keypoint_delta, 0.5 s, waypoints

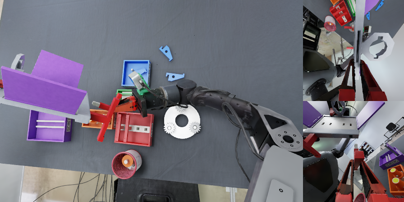R -194 451 44, -87 -43 -24, -49 73 48, 12. L -297 226 53, 67 72 -17, 45 -22 86, 12. Camera 676, -19 97 13, 98 19 0

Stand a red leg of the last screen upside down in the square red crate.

R501499505494509504505491493 L504508500492504482502498503
